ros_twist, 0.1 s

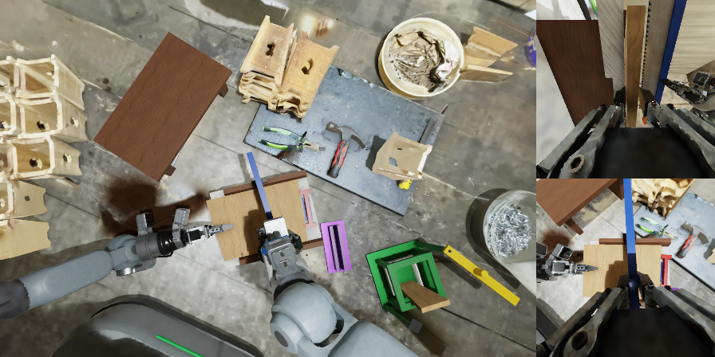R 390 -65 235, 32 29 -90, 67 -74 0, 14. L 337 36 128, 62 -79 3, -1 2 100, 21. Camera 423 -39 1003, 8 4 -100, 41 -91 0

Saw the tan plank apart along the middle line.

right_twist: {linear: {x: 0.017, y: -0.002, z: -0.091}, angular: {x: 0.00, y: 0.00, z: 0.00}}
right_gripper: {position: 0.000}
left_twist: {linear: {x: 0.000, y: 0.000, z: 0.000}, angular: {x: 0.00, y: 0.00, z: 0.00}}
left_gripper: {position: 0.023}
